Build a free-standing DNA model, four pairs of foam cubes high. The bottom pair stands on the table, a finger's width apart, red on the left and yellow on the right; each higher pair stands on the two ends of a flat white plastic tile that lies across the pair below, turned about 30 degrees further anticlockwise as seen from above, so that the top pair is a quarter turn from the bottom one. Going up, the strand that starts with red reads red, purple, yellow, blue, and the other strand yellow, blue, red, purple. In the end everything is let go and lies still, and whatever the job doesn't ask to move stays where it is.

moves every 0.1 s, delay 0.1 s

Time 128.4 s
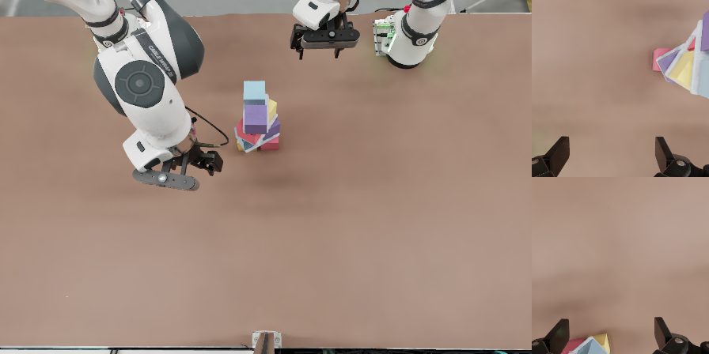C571 R456691320500600500401500517087e390610419 L534688397499600500400499497086e625593472

hold
hold
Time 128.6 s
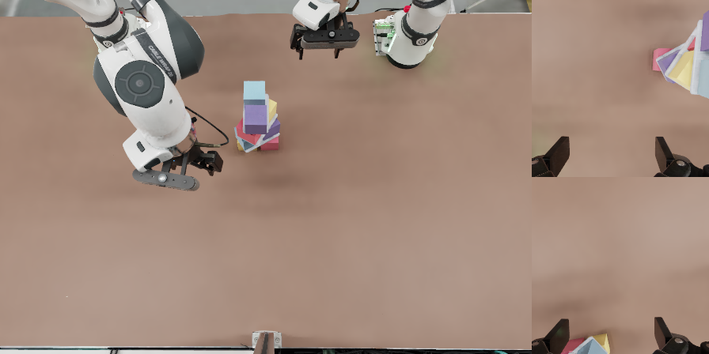C571 R456691320500600500401500517087e390610419 L534688397499600500400499497086e625593472

done
